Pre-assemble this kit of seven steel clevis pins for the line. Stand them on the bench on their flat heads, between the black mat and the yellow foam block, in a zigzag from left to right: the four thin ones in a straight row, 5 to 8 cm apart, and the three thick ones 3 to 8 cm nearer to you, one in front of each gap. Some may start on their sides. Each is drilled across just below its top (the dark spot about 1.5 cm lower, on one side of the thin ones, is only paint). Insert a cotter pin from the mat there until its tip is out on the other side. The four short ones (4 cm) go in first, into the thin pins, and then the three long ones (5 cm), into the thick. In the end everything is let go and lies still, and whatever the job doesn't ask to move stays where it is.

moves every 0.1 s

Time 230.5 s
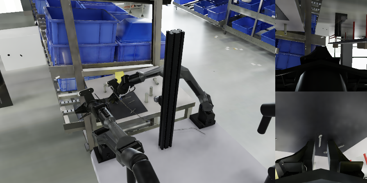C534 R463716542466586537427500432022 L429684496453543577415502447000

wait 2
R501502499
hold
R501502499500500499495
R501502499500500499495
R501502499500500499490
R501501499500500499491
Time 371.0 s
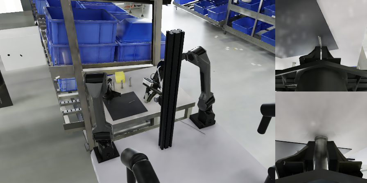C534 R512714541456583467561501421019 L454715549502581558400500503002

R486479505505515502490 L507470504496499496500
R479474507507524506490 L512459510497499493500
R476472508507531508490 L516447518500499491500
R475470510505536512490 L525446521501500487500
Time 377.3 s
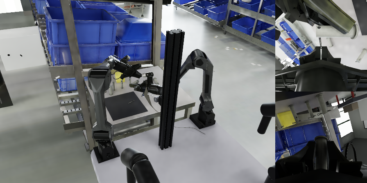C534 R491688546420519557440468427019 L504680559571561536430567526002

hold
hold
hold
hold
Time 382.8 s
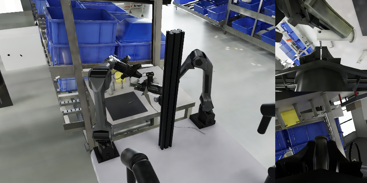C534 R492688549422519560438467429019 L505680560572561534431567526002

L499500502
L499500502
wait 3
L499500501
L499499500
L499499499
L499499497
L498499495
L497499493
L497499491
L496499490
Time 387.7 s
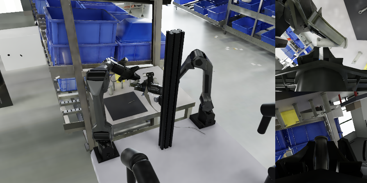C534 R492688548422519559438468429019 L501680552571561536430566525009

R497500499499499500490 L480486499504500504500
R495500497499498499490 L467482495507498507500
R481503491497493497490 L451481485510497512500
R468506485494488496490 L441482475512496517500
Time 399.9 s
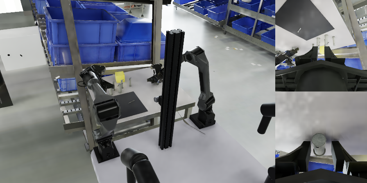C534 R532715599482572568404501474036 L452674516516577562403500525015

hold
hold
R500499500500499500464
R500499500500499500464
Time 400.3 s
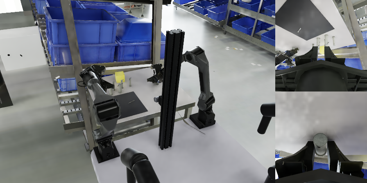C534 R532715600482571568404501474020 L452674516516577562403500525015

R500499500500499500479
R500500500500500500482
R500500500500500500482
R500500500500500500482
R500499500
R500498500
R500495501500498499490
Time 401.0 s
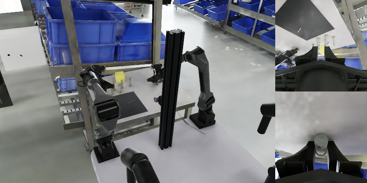C534 R532715600482571568404502473019 L452674516516577562403500525015

R500491501501497497490
R499486502503492491490
R498482503505488487490
R497478505509482480490
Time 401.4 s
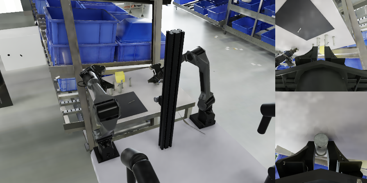C534 R533714599484573567408514463019 L452674516516577562403500525015

R496475507511478475490
R495475506511475472490
R494476505511473470490
R494478503510473470490
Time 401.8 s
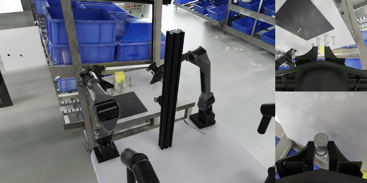C534 R533709600489571570432546443019 L452674516516577562403500525015

R493479503509473469490
R493482502509473469490
R493484502508472469490
R493486502507472470490
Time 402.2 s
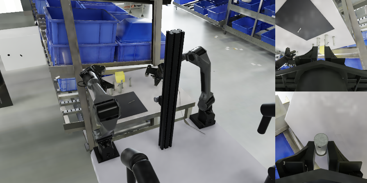C534 R533707600493569572475568431019 L452674516516577562403500525015

R492488502507473470490
R492489501507473470490
R492490501507473469490
R493491501506472468490
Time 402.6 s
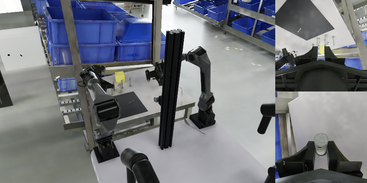C534 R533706599496568573516573433019 L452674516516577562403500525015

R493492501505472468490
R493493501504472468490
R493494501504473468490
R493495501504473467490
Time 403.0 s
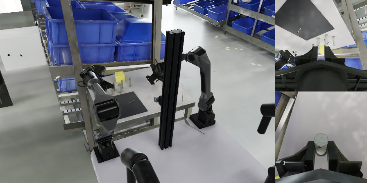C534 R533705599498567575565558450019 L452674516516577562403500525015

R493496501504473467490
R493496501503472466490
R494496501503472466490
R494497501502474468490
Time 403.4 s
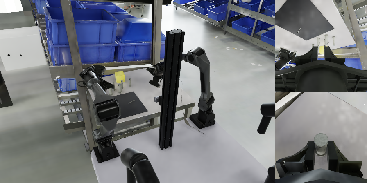C534 R533705598500566575593528475019 L452674516516577562403500525015

R495498501502476470490
R494500501502481477490
R494502501502485482490
R494503502502491489490
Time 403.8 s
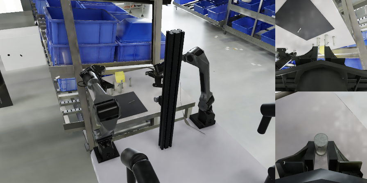C534 R533706597502566575600505493019 L452674516516577562403500525015

R495504503502494493490
R495503503502496497490
R496502503502497498490
R496501503502498499490
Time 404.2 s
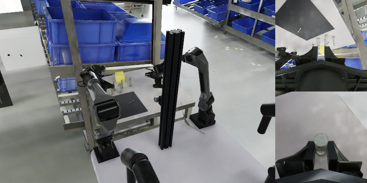C534 R532707597502565576600502495019 L452674516516577562403500525015

R496500502501498499490
R496500501501497499490
R496500501501497498490
R496500501501497498490
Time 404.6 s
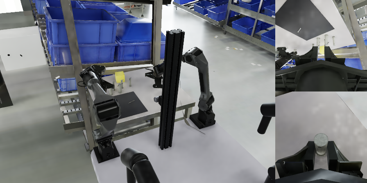C534 R532708598502565576600502495019 L452674516516577562403500525015

R497500501
R497499501
R498499501
R498500500
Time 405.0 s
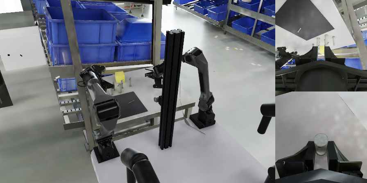C534 R532708598502565576600501497019 L452674516516577562403500525015

hold
R499500500
R499501501
R500504501
R500505501
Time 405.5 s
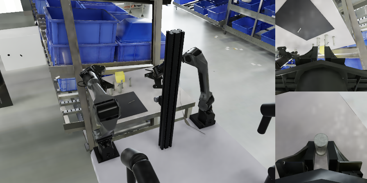C534 R531709598501565576600500499019 L452674516516577562403500525015

R500506501
R501507500
R502508500
R503508499
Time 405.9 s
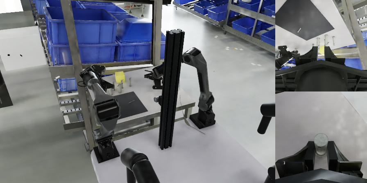C534 R531710598500565576600501499019 L452674516516577562403500525015

R503508499
R503508499
R503508499
R503508499
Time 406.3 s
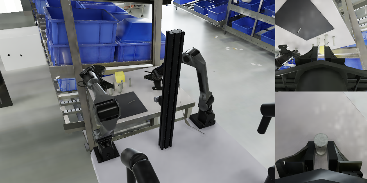C534 R530712598500564577600501499019 L452674516516577562403500525015

R504509498
R504510498
R505510497
R505510497
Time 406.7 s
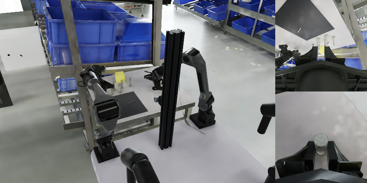C534 R530712599499563578600502500019 L452674516516577562403500525015

R505510496498502500490
R506510496498502499490
R506510496498502499490
R506510496498502499490
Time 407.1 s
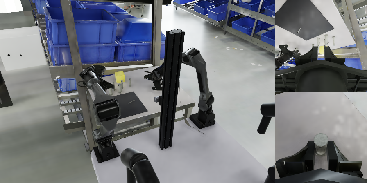C534 R530712599499563578600502500019 L452674516516577562403500525015

R500500500500500500490
hold
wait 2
R500501500500500500520 L503501505500503500500
R500501500500500500520 L505503510500505500500
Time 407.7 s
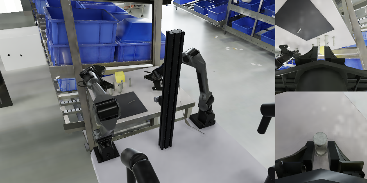C534 R530712599499563578600502500030 L453675516517577561403500526015

R500500500500500500516 L513507521500510500500
R500497501 L520510530501514500500
R499495500 L530515539501518500500
R499494499 L536518545501521500500
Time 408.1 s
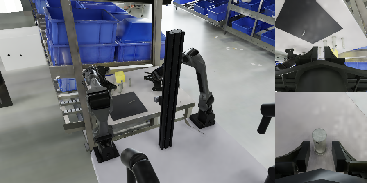C534 R530713598500564577600501500038 L459683525527580554409502542015

R499489494 L543523545502522501500
R499484490 L548526542502522501500
R502476483501502502500 L553530536502522502500
R506470479500504504500 L556533531502521502500
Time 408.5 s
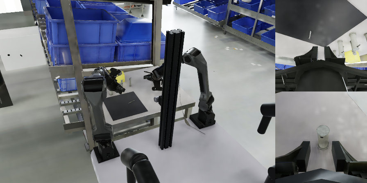C534 R529710595498564577600502501038 L473694537537581545420503561015

R512467478497509509500 L554532524502519502500
R517466479495512514500 L551529518502518502500
R521470480491516521500 L540519512502514502500
R522476480487519525500 L531510507503511501500
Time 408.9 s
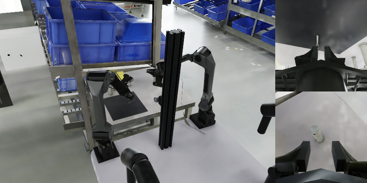C534 R534698587497568573597520485038 L490711543543584534435503576015

R519486481484520528500 L518498503503507500500
R514494480481521529500 L511490502504504500500
R505500481480520531500 L507485501504503499500
R497503481480519532500 L505484500504502499500
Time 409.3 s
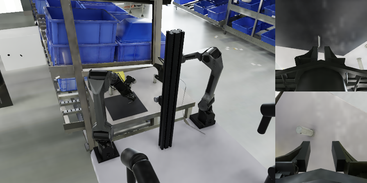C534 R541696581494580559579540453038 L493713544543584533437502577015

R489502484482519533500 L505484500503502499500
R482499488483520535500 L505484500503502499500
R477496493484521536500 L504486499503502499500
R475494498484522536500 L502490497
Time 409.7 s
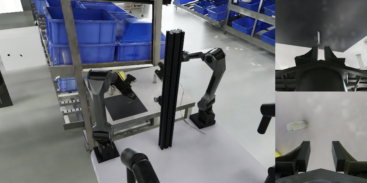C534 R540697575481588544550547427038 L493710544544583535437500578015

R473493504485523536500 L501494497
R472492510486525536500 L501498498
R473490518487527536500
R475491524488530535500
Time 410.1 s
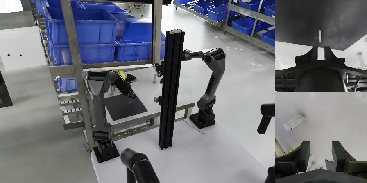C534 R536696575466587535519543412038 L494709544544583535438500578015

R479491531488532534500
R483491537488534533500
R490494543488536531500
R495496547488537530500
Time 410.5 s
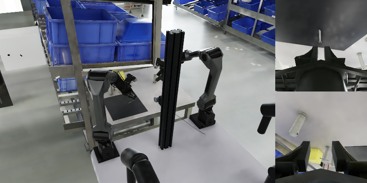C534 R532696581451581533479526406038 L494709544544583535438500578015

R501500547490536526500
R505502545491534522500
R507503538493528516500
R508503531495523512500
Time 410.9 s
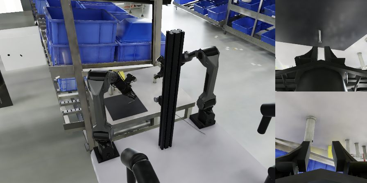C534 R532699591446574539449507415038 L494709544544583535438500579015

R506499523498517508500
R505497518500512506500
R504496515501510505500
R504496514501509504500
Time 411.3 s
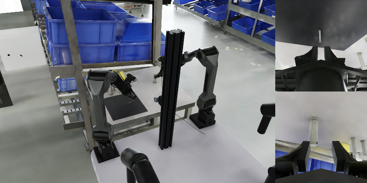C534 R533699593445573541442502418038 L494709544544583535438500579015

R503496514501509504500
R503496514501509503500
R503496512501507503500
R502496508500504502500
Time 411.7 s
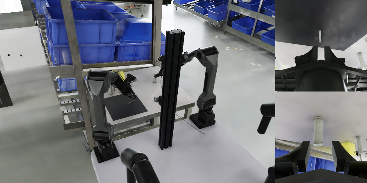C534 R534699595447572544438502421038 L494709544544583535438500579015

R500496505
R499497502
R499497501
hold
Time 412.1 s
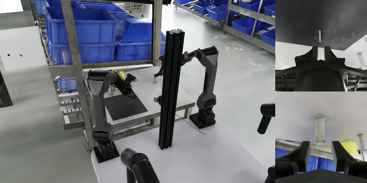C534 R534699596447572545436501423038 L494709544544583535438500579015

hold
hold
hold
hold
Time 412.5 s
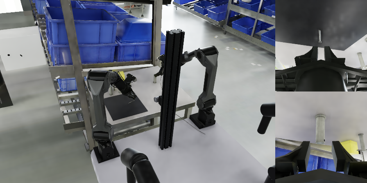C534 R534699596447572545436501423038 L494709544544583535438500579015

R497503500 L500502500
R496507501 L500504500
R492515503500499501500 L500509500
R489522504 L500515500
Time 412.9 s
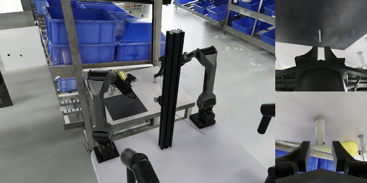C534 R533701597446572544437501423038 L494709544545582535439499579015

R489527505 L500519500
R491529504 L499521499
R493526501 L499518499
R493522498 L498516499
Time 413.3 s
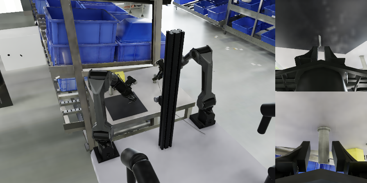C534 R531710601448571547435502424038 L494714544545582535440499580015

R494515495 L498512499
R494509494 L498511498
R494505492499497501500 L498508498498498500500
R494503491499497501500 L498508498498498500500
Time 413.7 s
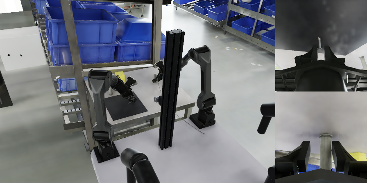C534 R532713602449572548434503425038 L494715544545582536440499580015

R494501491499496502500 L498507498497498500500
R494501491499496502500 L498507498498498500500
R494501490498497502500 L498506498
R494501490498497502500 L498505498
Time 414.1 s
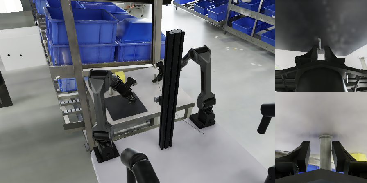C534 R532713602449572547435503424038 L494715544545582536439499579015

R493500491498497502500 L498505498
R494499494499497502500 L498504498
R496498496 L498504498
R498499498 L498504498
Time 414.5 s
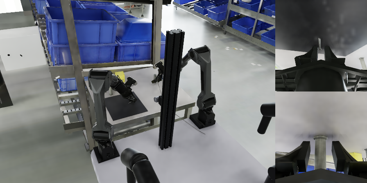C534 R530713600447572545436501423038 L494715544545582536438500579015

L499504498
L499504498
L498504498
R500499500501500500462 L498503498499500500495
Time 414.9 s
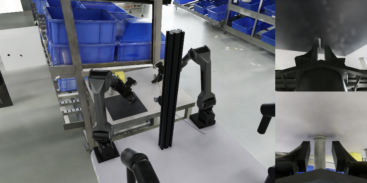C534 R530713600447572545436501423038 L494715544545582536438500579015

R500499500501500500462 L499504498499500500495
R500499500500500500478 L499504498499500501493
R500499500500500500482 L499503497498501501494
R500499500500500500482 L499503497498501501495
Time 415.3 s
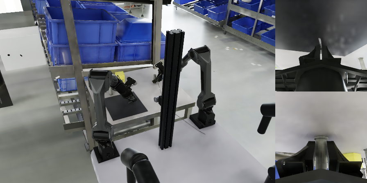C534 R530714600447572545437501423019 L494715545545582536437500578003

R500499501500500500482 L500503497
L500503497
L500503497
L500503497
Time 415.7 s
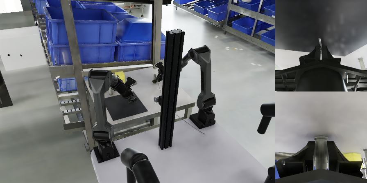C534 R530714599447572545437501423019 L494715545545582536437500578002

R500498501 L500503497499501501505
R500498501 L500502497
R499493501 L499496498499501500500
R498488501 L499490499499500499500
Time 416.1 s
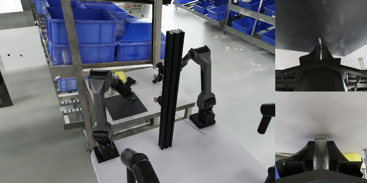C534 R530714599447572544437501423019 L494715545545582536437500578002

R497481500 L494474500498496497500
R495474499 L490458504498492494500
R488473495502504500490 L483438506499486490500
R482476490503506499490 L478423508501482487500
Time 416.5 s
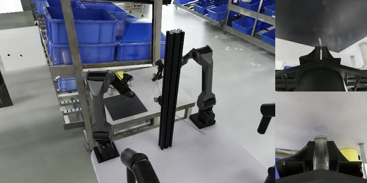C534 R528708596447573543437500422019 L489706545545581537428507569002

R474482483506509500490 L472416503500478486500
R470485481509512501490 L469415497499477486500
R470486477512514503490 L474422496498478486500
R472485474513515506490 L480429497498479487500
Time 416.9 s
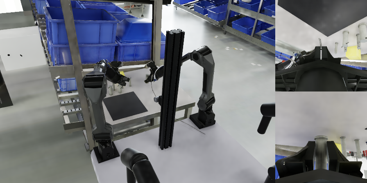C534 R514705584448571548433501426019 L479683544545577545415522548002

R473477470515514511490 L496443508496484486500
R471468469518511515490 L508453517495488485500
R471458466519509520490 L525467531495493483500
R473452466520508524490 L538479540493497482500
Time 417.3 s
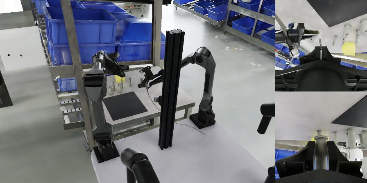C534 R503701567443560557428497431019 L481673551549574545413537533002

R477452466519506527490 L548487542493500481500
R479453467518504529490 L552489540493501481500
R482459470516501529490 L548491530495501484500
R482464471515498529490 L544492522496501486500
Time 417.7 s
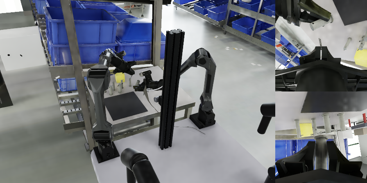C534 R496695551432541560430484431019 L495677563560571536420554527002

R485471477513496525490 L535493509499500490500
R487474481512496522490 L528493502502500492500
R490473491511497518490 L521491498505499495500
R493472498512499515490 L516492496505499496500
